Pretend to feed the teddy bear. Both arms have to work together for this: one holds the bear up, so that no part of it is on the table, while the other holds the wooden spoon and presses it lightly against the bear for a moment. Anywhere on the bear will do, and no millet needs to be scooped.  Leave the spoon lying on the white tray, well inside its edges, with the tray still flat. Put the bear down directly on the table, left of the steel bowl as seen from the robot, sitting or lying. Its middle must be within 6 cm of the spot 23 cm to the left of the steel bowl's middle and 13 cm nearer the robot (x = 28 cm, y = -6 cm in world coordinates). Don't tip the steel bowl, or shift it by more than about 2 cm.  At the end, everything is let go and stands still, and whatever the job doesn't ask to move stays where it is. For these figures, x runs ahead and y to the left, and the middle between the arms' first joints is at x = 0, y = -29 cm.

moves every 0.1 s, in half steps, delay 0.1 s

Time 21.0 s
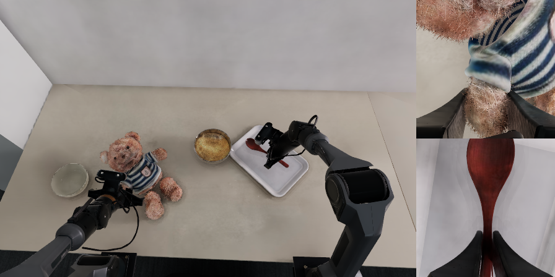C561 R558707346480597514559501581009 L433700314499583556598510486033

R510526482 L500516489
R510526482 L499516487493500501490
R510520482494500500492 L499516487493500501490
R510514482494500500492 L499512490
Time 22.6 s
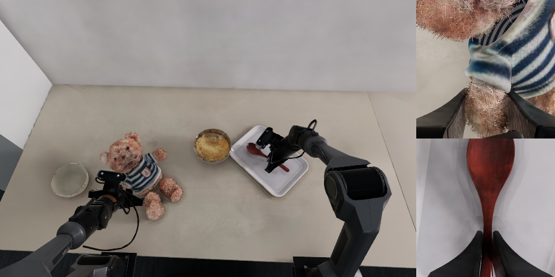C561 R560711344480597512559502581009 L432701314499583555599510487033

L500504494
L500504494
L502504496
L502502496
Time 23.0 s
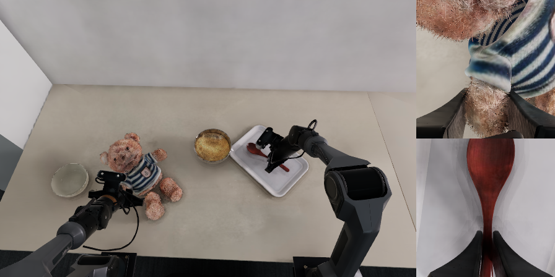C561 R560711344480597512559502581009 L432701314499584555599510487033

L500502497
L500502497
hold
R500508500
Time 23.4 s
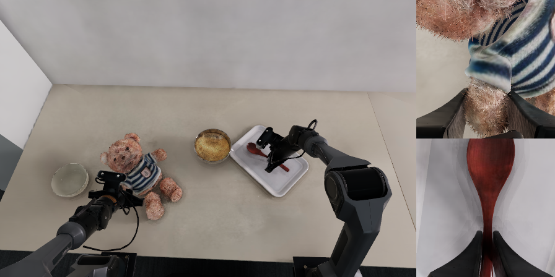C561 R560711344480597512559502581009 L432701314499584555599510487033

R500514500
R501514501500500500522 L500500500500500500534
R500512503499500501522 L500500500501500501534
R500510503500502500515 L500498503503500500527
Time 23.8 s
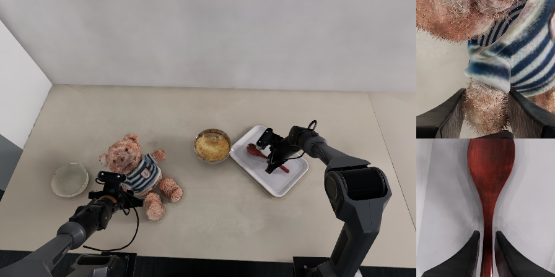C561 R560711343480597511558503582028 L432703311499586551598510486058

R500508503 L500488514507500499507
R501508504 L499488517509498497500
R501508504 L501488516509498497500
R500506503 L501488516507498499500
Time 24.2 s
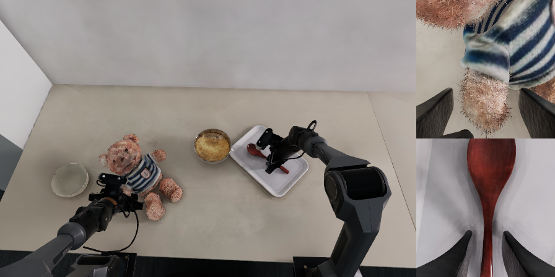C561 R560712343480597511558503581029 L432703312499585552598511485065

R500482497 L499474499
R500458494 L499458484
R505430476 L500438467
R508412459 L501428455
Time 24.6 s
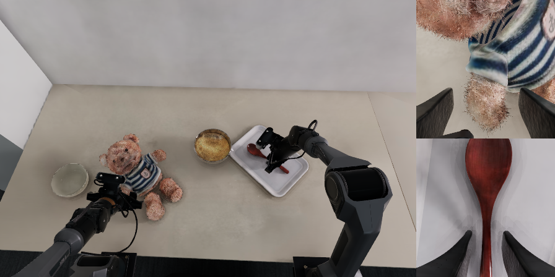C561 R560708343480597512559502581029 L432697311498583555598511486065

R513408444 L502418449
R516412433 L502414449
R513442449 L501442463
R509470472 L502472479
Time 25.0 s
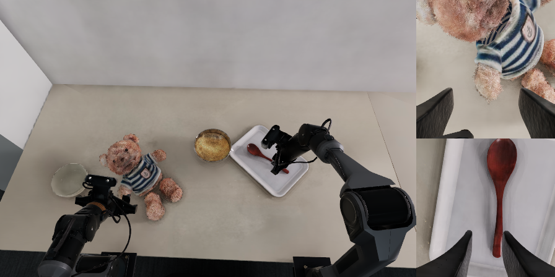C561 R561693335479597513559502581029 L432683304498583556598512487065

R507490488 L503492489
R507496493 L503496494
R506496495 L503496497
R504494496 L503496497
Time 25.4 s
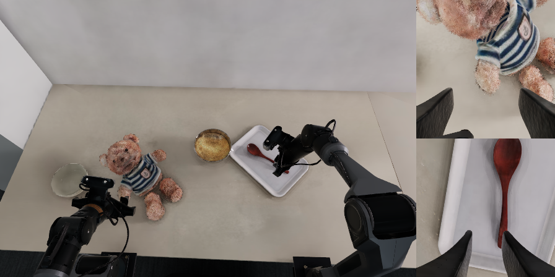C561 R561693334479597512559502581029 L432683303498584554598511487065

R503494497 L503496500
R503496497
hold
hold
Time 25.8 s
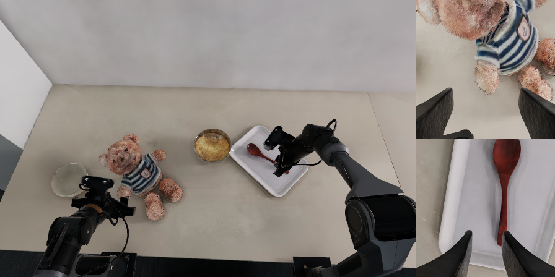C561 R562692333480597512559502581029 L432682303498584555598511486065

hold
hold
hold
hold
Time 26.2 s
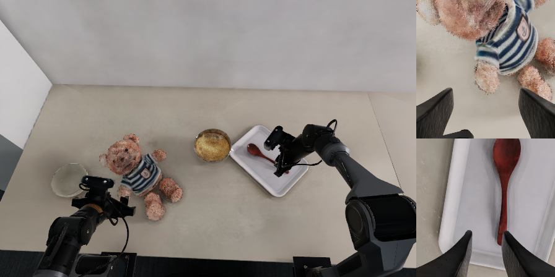C561 R562692333480597512559502581029 L432682303498584555598511486065

hold
hold
hold
hold
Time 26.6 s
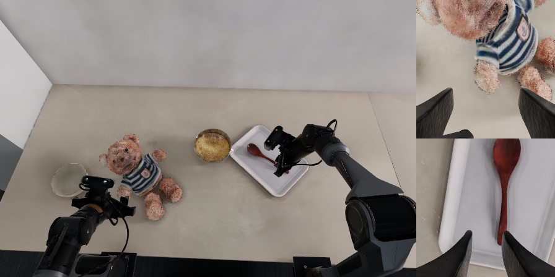C561 R562692333480597512559502581029 L432682303498584555598511486065

hold
hold
hold
hold
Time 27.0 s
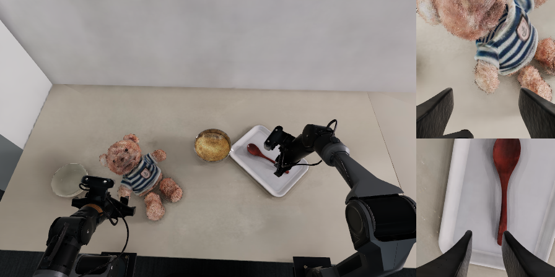C561 R562692333480597512559502581029 L432682303498584555598511486065

done
